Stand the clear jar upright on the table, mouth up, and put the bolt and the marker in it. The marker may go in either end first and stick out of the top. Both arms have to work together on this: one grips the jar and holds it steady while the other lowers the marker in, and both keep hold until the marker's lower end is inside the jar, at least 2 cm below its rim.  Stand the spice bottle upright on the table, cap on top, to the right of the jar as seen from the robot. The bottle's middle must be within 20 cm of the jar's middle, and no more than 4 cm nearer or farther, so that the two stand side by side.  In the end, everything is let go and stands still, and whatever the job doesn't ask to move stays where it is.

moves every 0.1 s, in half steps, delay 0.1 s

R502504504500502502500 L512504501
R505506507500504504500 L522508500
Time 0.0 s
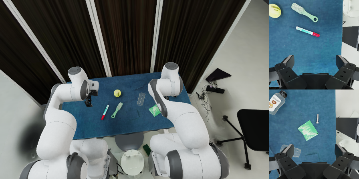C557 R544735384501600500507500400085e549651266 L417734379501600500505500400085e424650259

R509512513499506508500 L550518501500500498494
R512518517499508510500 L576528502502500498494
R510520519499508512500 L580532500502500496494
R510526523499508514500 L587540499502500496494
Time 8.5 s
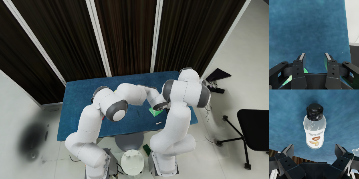C557 R578786434455579542433501426085e555654344 L563792381517599500500500400038e462669340

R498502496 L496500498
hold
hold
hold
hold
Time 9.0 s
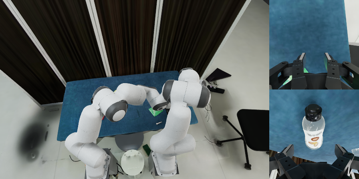C557 R578786434455579542433501426085e555654343 L563792381517599500500500400038e461668340

hold
L498492500
L496484500
L480470494
L463462488
L438466478
L425472470
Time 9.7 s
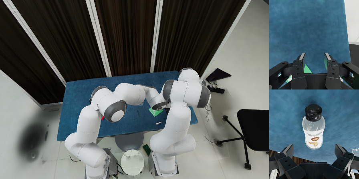C557 R578786434455579542433501426085e555654343 L560789381517599502500502400038e460666338

L423480466
L433490467
L447496471
L460498476496502496500
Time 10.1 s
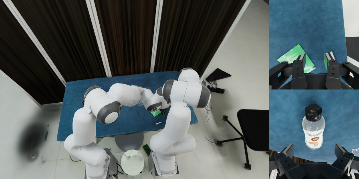C557 R578786434455579542433501426085e555654343 L549787378515599502501502400038e454659334

L474500479496502496500
L481498484496502496500
L487498485496504496500
L489496487494504495500
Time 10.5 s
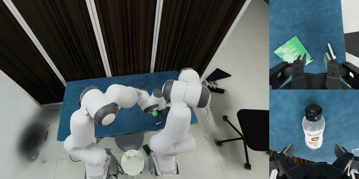C557 R578786434455579542433501426085e555654343 L543787376514599502501502400038e451657331

L491496487495504493500
L491496489497502494500
L495496491497502494500
L499496492496502496500
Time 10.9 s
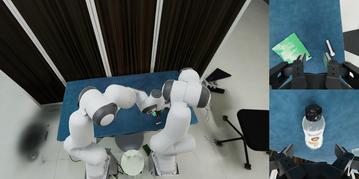C557 R578786434455579542433501426085e555654343 L541788375515599502501502400038e450656330

L505494492496502496500
L509494495496504496500
L511494495496504496500
L511494495496504496500
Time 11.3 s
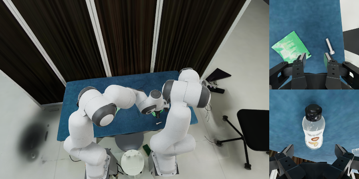C557 R578786434455579542433501426085e555654343 L540788375515599502501501400038e449655330

L508496497
L506496499
L504498500
hold
